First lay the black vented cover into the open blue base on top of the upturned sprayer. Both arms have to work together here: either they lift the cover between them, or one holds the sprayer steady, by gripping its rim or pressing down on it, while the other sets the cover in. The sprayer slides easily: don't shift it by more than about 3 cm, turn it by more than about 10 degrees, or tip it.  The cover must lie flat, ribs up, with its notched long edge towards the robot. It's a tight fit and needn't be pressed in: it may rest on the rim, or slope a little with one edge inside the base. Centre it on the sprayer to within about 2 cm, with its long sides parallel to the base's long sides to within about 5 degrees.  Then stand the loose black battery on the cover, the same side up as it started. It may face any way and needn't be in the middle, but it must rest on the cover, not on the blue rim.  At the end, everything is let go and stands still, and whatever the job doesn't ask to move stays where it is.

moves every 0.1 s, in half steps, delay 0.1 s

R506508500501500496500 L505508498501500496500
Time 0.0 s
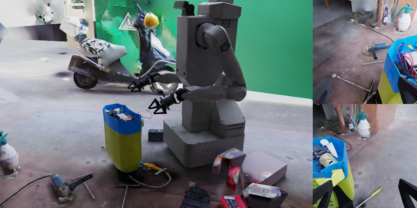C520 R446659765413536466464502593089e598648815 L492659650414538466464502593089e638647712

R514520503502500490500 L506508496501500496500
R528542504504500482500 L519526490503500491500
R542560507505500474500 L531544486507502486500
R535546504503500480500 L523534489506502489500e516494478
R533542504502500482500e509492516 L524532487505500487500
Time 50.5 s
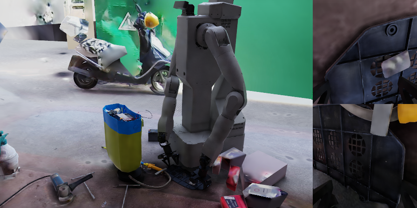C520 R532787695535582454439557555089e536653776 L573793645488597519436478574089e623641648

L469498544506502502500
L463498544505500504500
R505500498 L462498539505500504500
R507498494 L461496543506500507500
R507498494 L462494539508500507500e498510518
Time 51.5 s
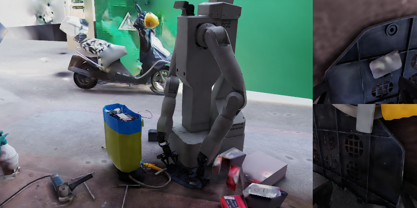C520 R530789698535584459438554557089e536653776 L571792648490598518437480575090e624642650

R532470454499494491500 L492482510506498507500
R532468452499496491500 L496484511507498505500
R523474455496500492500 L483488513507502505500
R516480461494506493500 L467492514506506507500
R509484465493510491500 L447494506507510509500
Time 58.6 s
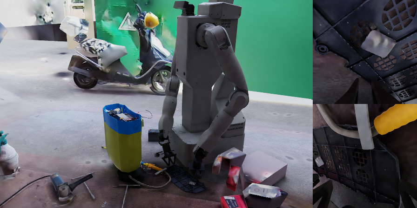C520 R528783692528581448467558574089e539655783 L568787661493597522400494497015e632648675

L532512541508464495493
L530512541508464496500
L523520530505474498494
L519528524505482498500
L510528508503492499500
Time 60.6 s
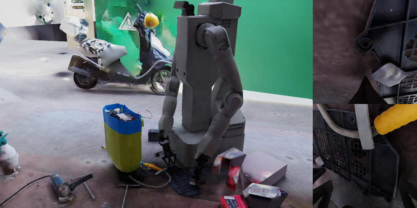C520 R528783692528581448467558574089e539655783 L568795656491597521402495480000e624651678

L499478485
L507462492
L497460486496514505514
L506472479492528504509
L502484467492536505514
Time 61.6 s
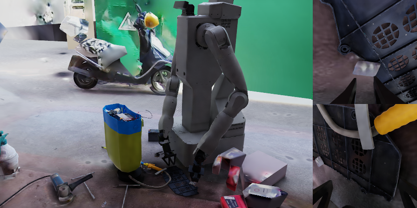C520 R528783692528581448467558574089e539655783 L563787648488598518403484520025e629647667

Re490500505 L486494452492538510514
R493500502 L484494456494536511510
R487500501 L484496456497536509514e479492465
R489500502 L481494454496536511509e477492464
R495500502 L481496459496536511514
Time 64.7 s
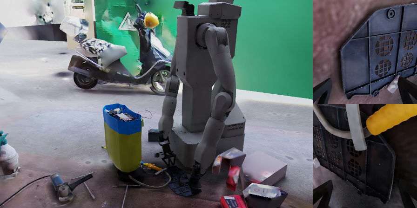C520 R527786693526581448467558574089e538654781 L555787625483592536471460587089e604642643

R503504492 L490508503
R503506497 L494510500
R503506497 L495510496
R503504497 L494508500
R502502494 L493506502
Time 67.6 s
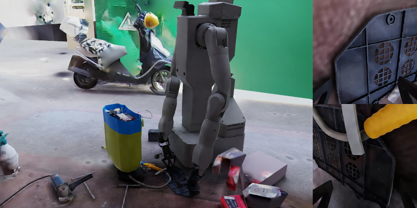C520 R527788692526581448467558574089e538653775 L552790627481591537472459587089e596645647

R504498489 L496502522
R502498494 L492500523
L488498526
R502498494498500499500 L490498526
R506496489 L489498530
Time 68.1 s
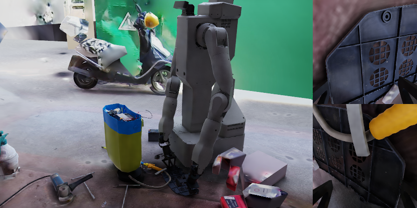C520 R528788691527581448467558574089e539653774 L552790630482592535472461588089e600645647

R509492482496502499500 L486498533
R512488474494502498500 L482498538
R513484471492500497500 L481496535506500502500
R514482462492500497500 L480494537508500503500
R513482464492502497500 L480494537509500505500
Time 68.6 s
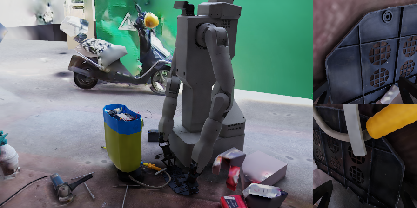C520 R527788691527582449466558574089e539653773 L552790632484593532471464589090e602644647

R515478461491502497500 L480492531509500505500
R517474455489500496500 L481492527509500505500
R517476455489500494500 L480492527509500505500
R515474452489502494500 L480492527509500505500
R516472451489502496500 L480490527509500505500
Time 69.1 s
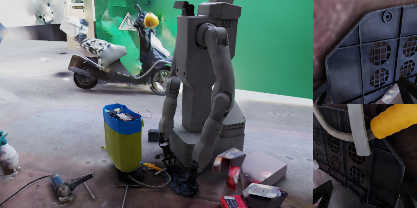C520 R528788690527581448466558574089e539653773 L553790631484593532471464589090e603644646

R515474454489502496500 L479490528509500505500
R517474455489502494500 L480492531509500503500
R517474455489502494500 L479494533509500503500
R516476457491502497500 L479494535511500504500
R516476457491502497500 L479494535511500506500
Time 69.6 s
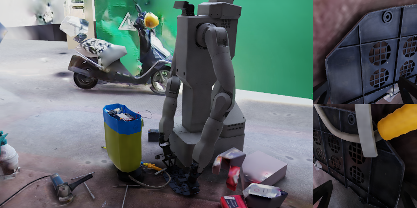C520 R528787689527581447466559573089e539653773 L553789629484593532471465589090e604643645

R515476459489502494500 L479496535509500505500
R513476460489502494500 L480496537509500505500
R515478461491502495500 L475496538509500505500
R516478461491502497500 L475496538511500506500
R515478461491502497500 L475496538511500506500
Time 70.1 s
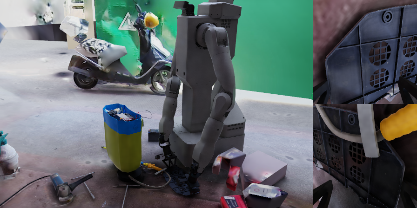C520 R528787688527580447467560573089e539653773 L553789629484593532471465589090e604643645

R515478461491502495500 L477496539511500504500
R514478462491502495500 L477496540509502505500
R514478462491502495500 L477496540509502505500
R514478462491502497500 L478496541509500503500
R514478462491502497500 L477496539511500504500
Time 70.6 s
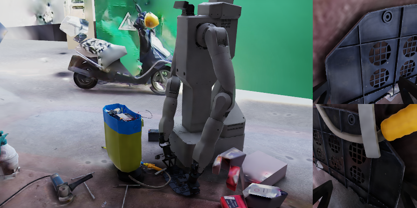C520 R528786688527580447466559573089e539653773 L553789629484594532471465589090e604643645

R514478462491502495500 L477496539511500506500
R514478462491502495500 L475496540511500506500
R514478462491502495500 L478498541509502505500
R514480462491502495500 L475496538509502505500
R513478460489502496500 L476496536509500505500
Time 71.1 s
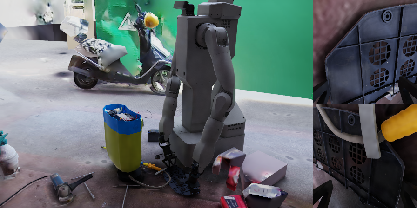C520 R528786688527580447466559573089e539653773 L554789629484593532471464589090e604643645

R511476457488504498500 L473494533508500507500
R508472454486504497500 L472492530507498509500
R507470453484506498500 L469490527508498512500
R503468452482506496500 L469490527509498510500
R503468450484504496500 L471490526509500510500
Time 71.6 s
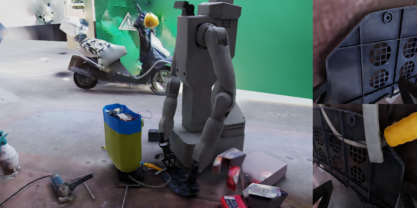C520 R527785687525579444467562572089e539653773 L552788627481593530471465589090e604643644

R507468447486504497500 L471488526510500508500
R510466444489504496500 L471486521510500508500
R512460438489502496500 L474482518509500505500
R515458435489502496500 L477478517509500505500
R517450436489502496500 L476470519511500506500
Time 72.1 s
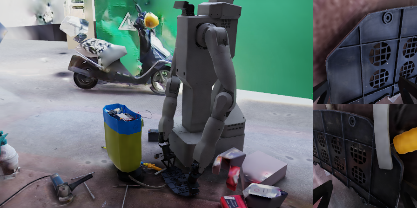C520 R526783683524578442467563571089e539653774 L551786623479593530471465589090e606641642

R519442437491502495500 L476466523511500506500
R518436440489502494500 L478460530511500506500
R518434445489502494500 L478456537511502504500
R521440450489502494500 L478464543513502505500
R520448452489500494500 L475474546512502507500
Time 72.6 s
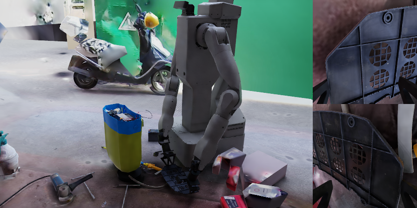C520 R524775678522579443467562572090e538654780 L550778618479594528471466589090e612636636

R521460454489500494500 L474486548512500507500
R520468458489502494500 L477492551514500507500
R520470456489502494500 L477494551515500506500
R522470459488502493500 L474494552515500506500
R520470458488502493500 L473494550512500507500
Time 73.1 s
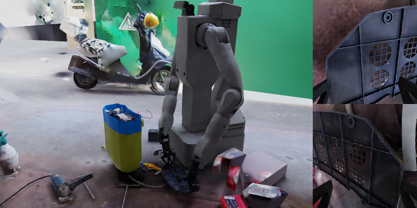C520 R524773677522579443467561572090e538654782 L550776618479594528471467590090e614635635

R520470456488502493500 L475494550512502507500
R520470456489500494500 L475494550512502507500
R522470457489500494500 L475494550514500507500
R520470456488502493500 L475496550515500506500
R519462460489500494500 L472486552515500506500
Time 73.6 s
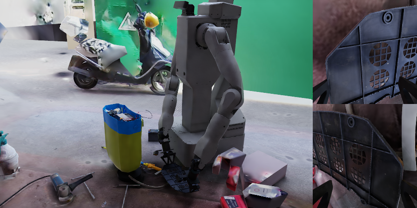C520 R524773677522579443467561572090e538654783 L550776618479594528471466589090e614634634

R516454461489500494500 L471480555512500507500
R507434469489500494500 L465456562514500507500
R503420474488500493500 L464440568516498508500
R499396480487498495500 L463418576516496508500
R496384488489496496500 L463404584516496508500
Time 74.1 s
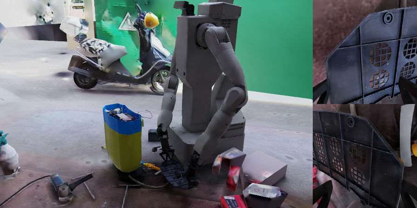C520 R521765679522580444466560572090e537655791 L547768620478594528469466589090e620630631

R496374492489496494500 L466394592519498507500
R497374497488496493500 L469392595519498507500
R500374500488496493500 L470394600519498507500
R502376505488496493500 L472394605519498507500
R505378510488496493500 L474394610519498507500
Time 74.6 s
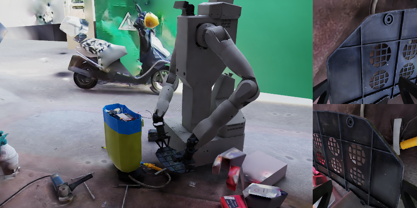C520 R513742687522582446462558572090e534654810 L541744628476593527465466587090e633618624

R507380515488496493500 L473392614521498508500
R508382520488496491500 L474392618521498508500
R511380521488496491500 L473390620521500508500
R513382524488496491500e463472565 L473390620521500508500
R515382523488494491500e450466567 L474390618521500506500
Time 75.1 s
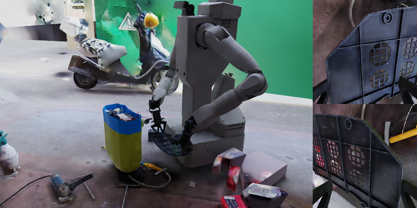C520 R507719699521583448459555573090e531650827 L538722643475593527462465586091e640609620

R512382526488494491500 L467386618523498508500
R502374524486496493500 L465382619522498510500
R507378522486494491500e446454559 L470384617522498510500e501476485
R519384524489494490500e437444560 L474384616523500508500e497478484
R514380526489492490500 L466378615522500510500
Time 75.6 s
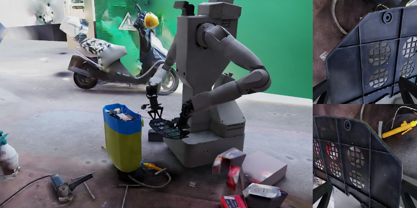C520 R501697713521585451457553573090e520640843 L534700658474593528459464584091e643603618

R502374522486494493500 L460376613521498512500
R502384522486494491500e442432553 L455382616524498511500
R502392524487492489500e432422552 L445384610522498510500
R481394523488492487500e430418545 L420386603522498515500
R457390518486494491500 L403388603524498517500
